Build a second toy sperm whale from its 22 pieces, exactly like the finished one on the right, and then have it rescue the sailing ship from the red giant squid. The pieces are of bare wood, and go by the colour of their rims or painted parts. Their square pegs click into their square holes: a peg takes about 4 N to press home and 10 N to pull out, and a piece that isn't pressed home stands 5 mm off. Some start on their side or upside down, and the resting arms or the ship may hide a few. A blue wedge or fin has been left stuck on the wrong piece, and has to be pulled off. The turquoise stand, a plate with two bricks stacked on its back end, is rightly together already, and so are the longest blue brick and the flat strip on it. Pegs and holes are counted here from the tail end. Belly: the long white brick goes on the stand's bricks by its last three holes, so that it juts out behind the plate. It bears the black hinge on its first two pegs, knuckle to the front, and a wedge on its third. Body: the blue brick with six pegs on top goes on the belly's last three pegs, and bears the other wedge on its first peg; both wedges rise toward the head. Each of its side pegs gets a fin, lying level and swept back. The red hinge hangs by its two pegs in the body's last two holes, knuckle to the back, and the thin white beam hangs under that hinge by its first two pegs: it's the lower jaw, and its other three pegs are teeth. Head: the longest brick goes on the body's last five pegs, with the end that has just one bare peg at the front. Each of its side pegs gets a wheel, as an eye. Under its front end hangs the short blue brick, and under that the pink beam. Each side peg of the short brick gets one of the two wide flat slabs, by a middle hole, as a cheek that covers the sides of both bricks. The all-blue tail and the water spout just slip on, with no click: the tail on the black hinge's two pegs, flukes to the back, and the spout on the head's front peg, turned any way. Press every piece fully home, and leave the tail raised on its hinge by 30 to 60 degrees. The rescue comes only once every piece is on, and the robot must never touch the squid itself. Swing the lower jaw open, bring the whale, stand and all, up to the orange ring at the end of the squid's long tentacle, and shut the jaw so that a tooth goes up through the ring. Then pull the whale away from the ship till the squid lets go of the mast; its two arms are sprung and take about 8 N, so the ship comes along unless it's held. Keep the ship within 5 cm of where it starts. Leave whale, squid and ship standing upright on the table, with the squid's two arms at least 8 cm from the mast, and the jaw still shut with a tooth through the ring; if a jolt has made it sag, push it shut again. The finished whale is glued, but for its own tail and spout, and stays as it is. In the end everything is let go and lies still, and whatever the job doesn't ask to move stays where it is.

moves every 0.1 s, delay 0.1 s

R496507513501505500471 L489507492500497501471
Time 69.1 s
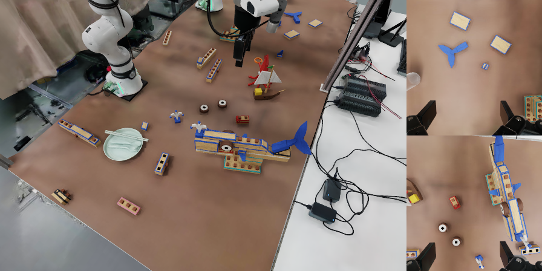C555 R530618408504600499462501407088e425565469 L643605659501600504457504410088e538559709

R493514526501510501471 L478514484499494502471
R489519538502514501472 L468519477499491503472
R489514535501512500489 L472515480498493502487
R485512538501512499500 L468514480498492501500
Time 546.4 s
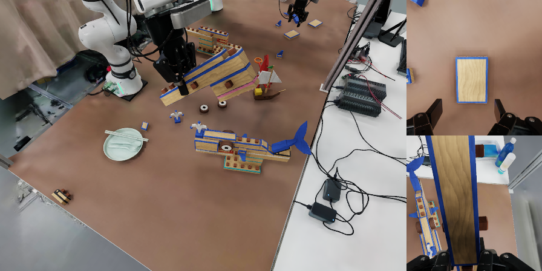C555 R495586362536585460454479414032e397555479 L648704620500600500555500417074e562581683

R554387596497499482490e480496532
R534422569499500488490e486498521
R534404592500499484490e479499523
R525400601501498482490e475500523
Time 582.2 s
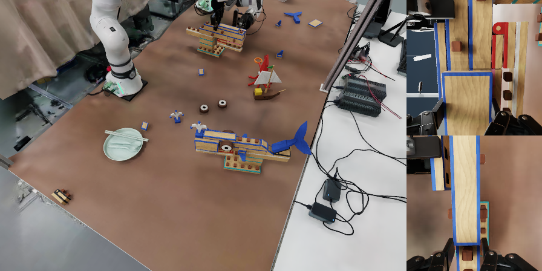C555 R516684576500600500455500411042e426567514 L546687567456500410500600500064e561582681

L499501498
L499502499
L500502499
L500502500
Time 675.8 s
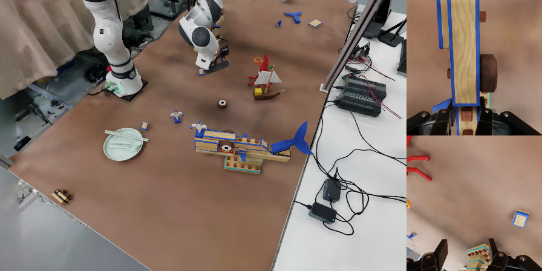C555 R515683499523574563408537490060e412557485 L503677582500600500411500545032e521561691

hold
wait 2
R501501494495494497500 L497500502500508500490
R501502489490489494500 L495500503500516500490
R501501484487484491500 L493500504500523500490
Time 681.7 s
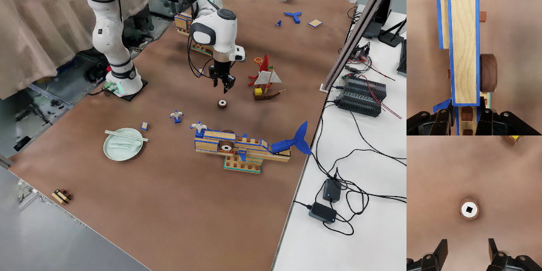C555 R517691451500600499570500429067e422561484 L489685589499600499552502585032e521561691

R511509511496521506519 L500500500500500500514
R513512512495524508506 L500500500500500500510
R513519511495525509500 L500500500500500500510
R513525509495526510500 L500500500500500500505
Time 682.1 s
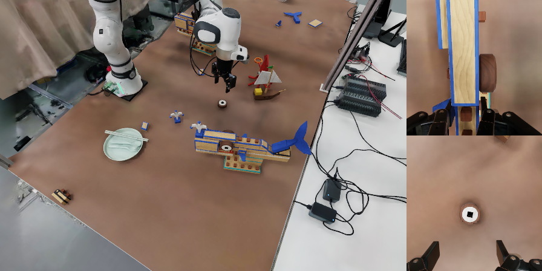C555 R520694456494600496554500416080e427564486 L490685590499600499552501585042e521561691

R510536505496520508500 L498498498
R507544501497513506500 L498497497
R503549499498508504500 L498497497
R503537500500506502500 L498497497
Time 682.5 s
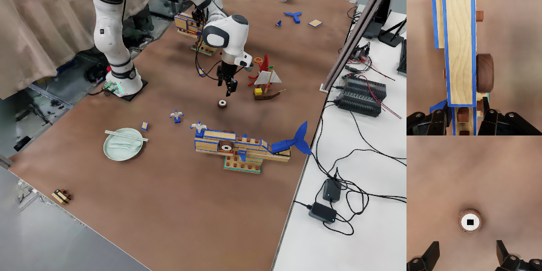C555 R521706456487599492544499410080e436569489 L490685590500600499552501585042e520561691

R502533502501505500500 L497498497
R503528504502504499500 L497498498
R502525505503504499500 L497499498
R501523506503504499500 L498499498
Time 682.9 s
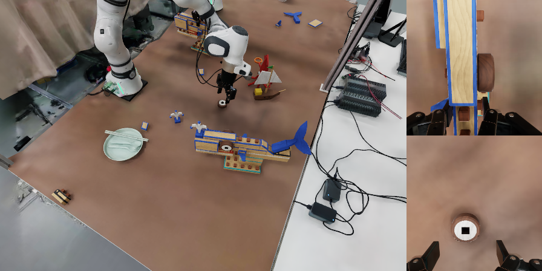C555 R521713455487599491544498410080e441572489 L490685590500600499552501585042e520561691

R500521505503504499500 L498499498
R500519505503504499500 L498500499
R500516505504504499500
R500512505504503499500
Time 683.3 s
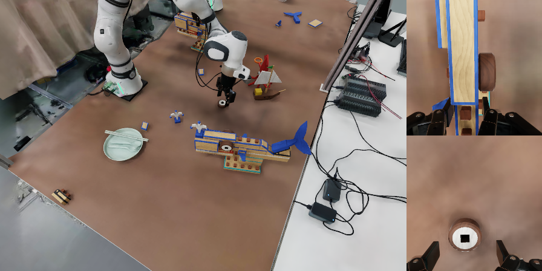C555 R520718455487599490543497410080e444575490 L490684589500600498552502585042e520561691

R500511504504503499500
R500511504504503499500
R500511505504503499500
R500511505504503499500
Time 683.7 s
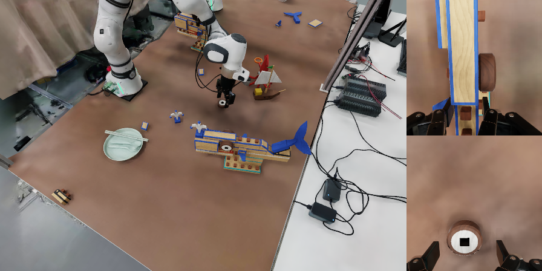C555 R520721455487599491543497410080e445576490 L489684589500600498552502585042e520561691

R500511505504503499500
R500508505503502499500
R500506505503502499500
R500505505504502499500
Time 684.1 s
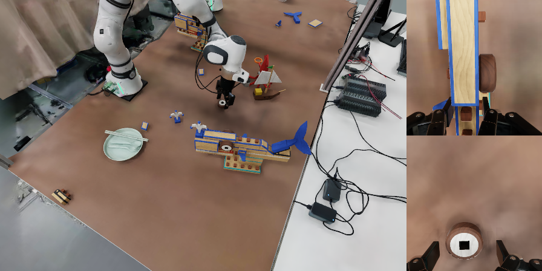C555 R520722455487599491543497410080e446577489 L489684590500600498552502585042e520561691

R500504505504502500500
R500504505504502500500
R500503504503502500500
R500502502
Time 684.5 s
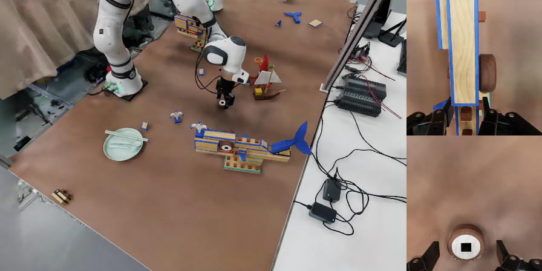C555 R520723456487599493541499409080e446577489 L489684590500600498552502585042e520561691

hold
hold
hold
hold
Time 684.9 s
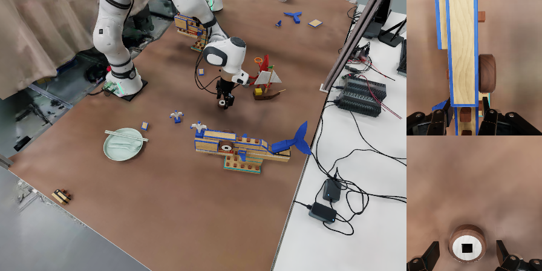C555 R520723456487599494541500409080e446577488 L489685589499600499552502585042e520561691

hold
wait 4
R499499500500500500460
R500499500500500500460
R500499500500500500460
